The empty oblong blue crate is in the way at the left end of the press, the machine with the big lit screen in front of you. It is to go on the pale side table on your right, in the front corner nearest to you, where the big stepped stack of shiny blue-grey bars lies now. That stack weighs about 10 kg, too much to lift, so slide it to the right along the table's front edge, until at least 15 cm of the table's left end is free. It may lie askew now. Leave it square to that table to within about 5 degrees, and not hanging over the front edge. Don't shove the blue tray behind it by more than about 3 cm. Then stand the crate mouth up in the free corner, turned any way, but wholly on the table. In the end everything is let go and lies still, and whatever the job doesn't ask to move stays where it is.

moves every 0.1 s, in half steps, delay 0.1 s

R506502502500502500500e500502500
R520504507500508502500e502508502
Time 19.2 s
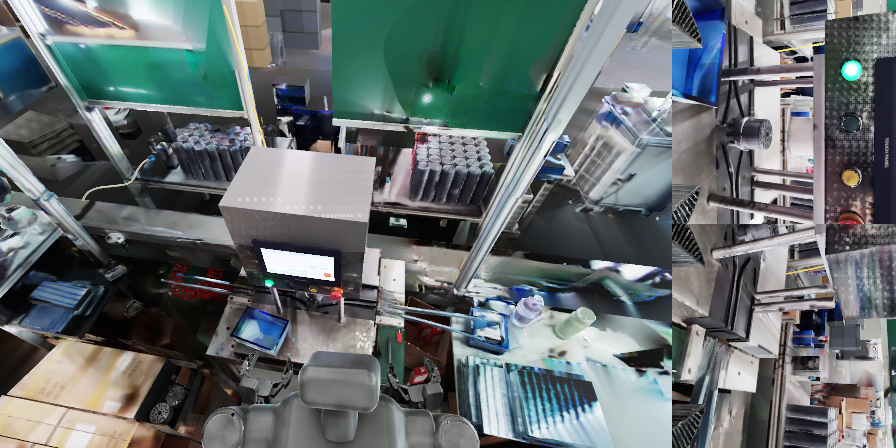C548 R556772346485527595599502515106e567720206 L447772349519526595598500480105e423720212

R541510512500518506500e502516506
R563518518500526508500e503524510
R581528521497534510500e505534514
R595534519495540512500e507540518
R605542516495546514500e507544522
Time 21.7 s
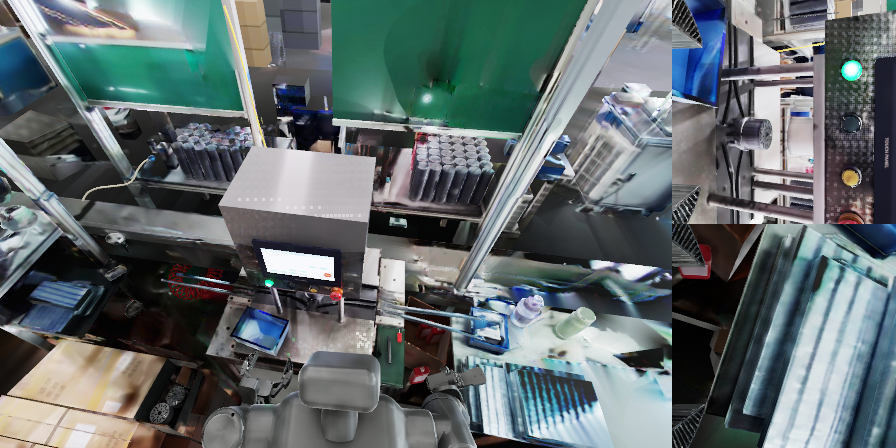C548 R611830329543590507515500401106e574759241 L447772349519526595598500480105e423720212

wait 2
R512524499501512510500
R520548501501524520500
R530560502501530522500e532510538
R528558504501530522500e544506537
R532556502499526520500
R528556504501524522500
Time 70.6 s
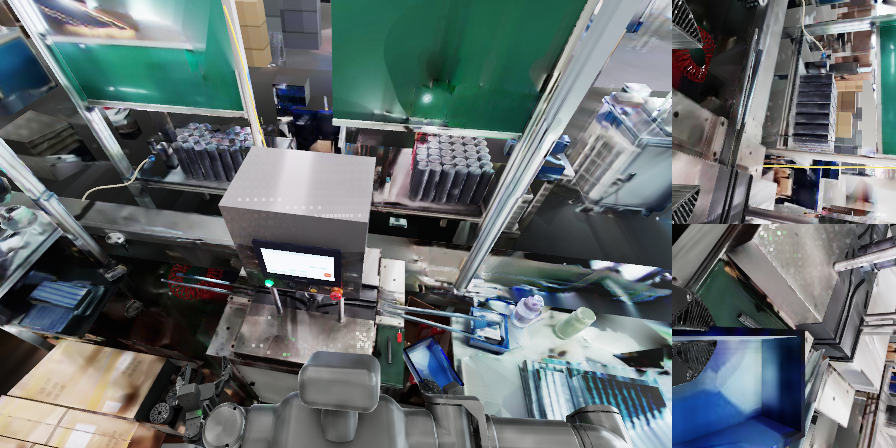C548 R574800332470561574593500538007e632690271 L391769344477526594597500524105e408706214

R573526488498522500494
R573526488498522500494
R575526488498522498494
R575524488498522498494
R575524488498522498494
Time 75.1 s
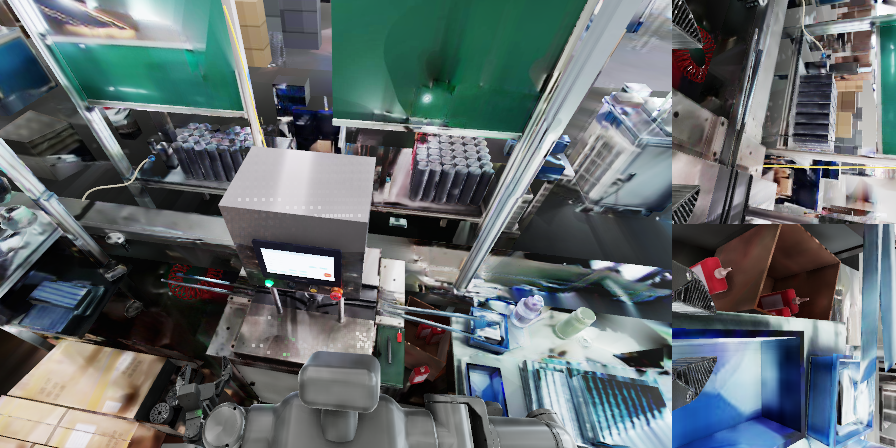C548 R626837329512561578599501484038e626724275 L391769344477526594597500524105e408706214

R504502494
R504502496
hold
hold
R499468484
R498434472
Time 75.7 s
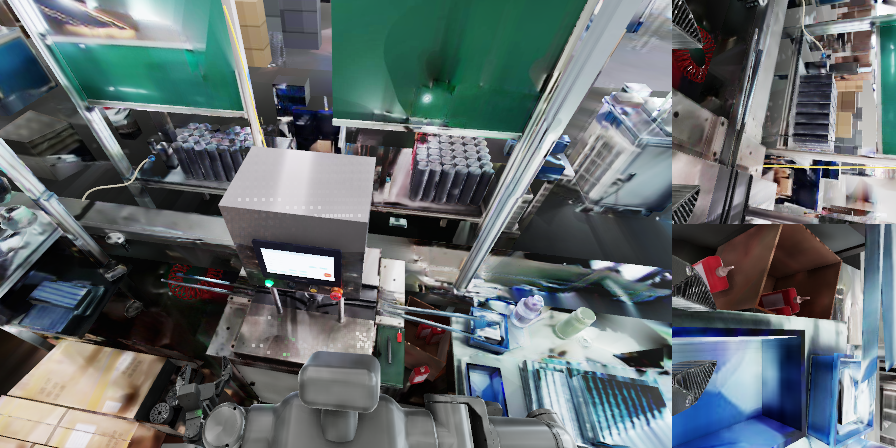C548 R626837329513562578599500484042e626724275 L391769344477526594597500524105e408706214

R500416466
R496416466
R494418466
R496418464
R497452478
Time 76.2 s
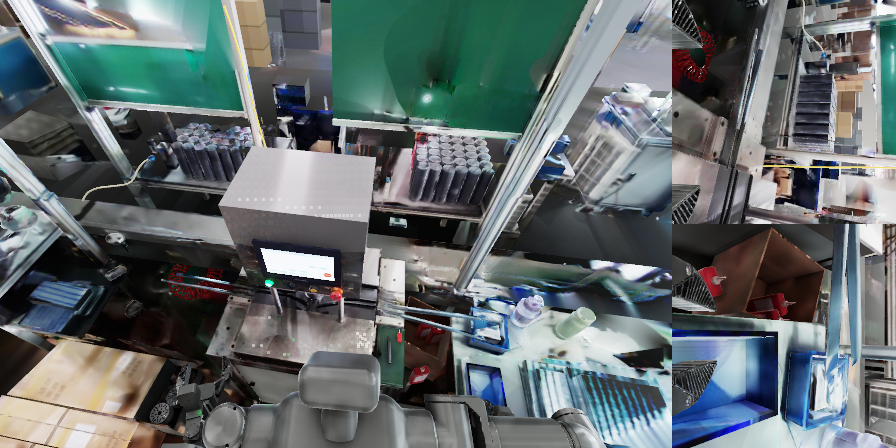C548 R625816321513561578599500484042e631706272 L391769344477526594597500524105e408706214

R501486490
hold
hold
hold
hold
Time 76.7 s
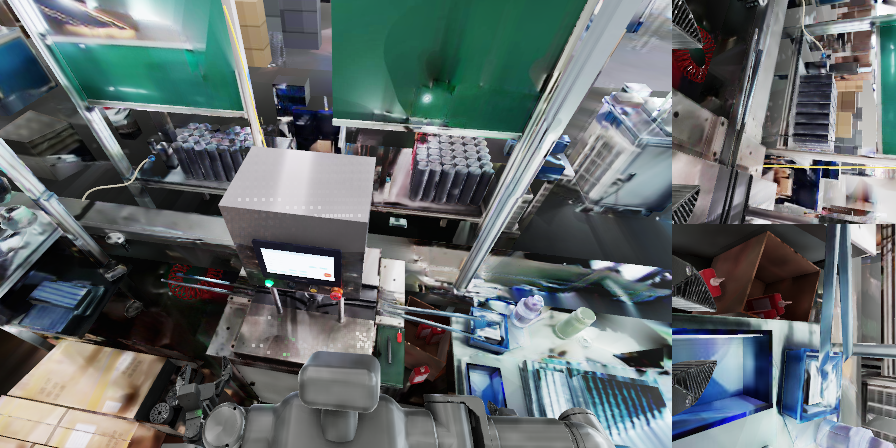C548 R625812319513562578599500484042e632701271 L391769344477526594597500524105e408706214

hold
hold
hold
hold
hold
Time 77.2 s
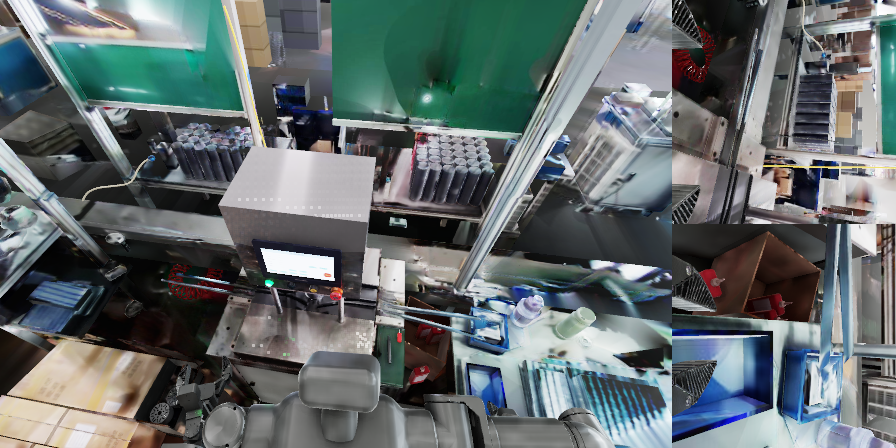C548 R625812319513562578599500484042e632701271 L391769344477526594597500524105e408706214

hold
hold
hold
hold
hold
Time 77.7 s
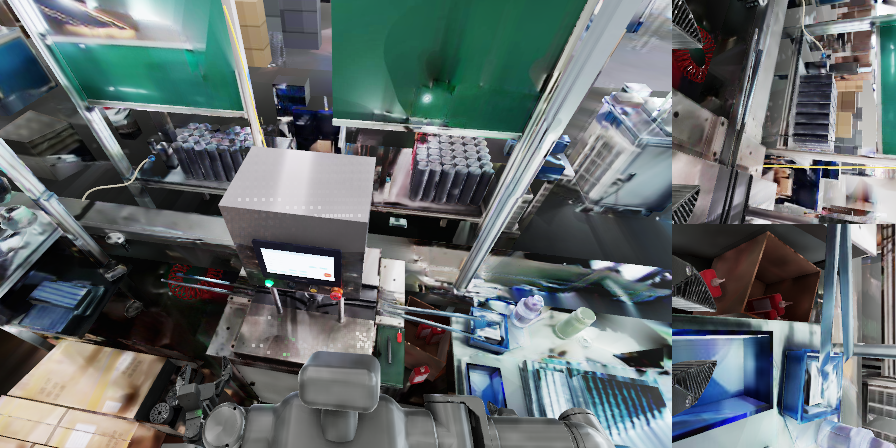C548 R625812319513562578599500484042e632701271 L391769344477526594597500524105e408706214

done
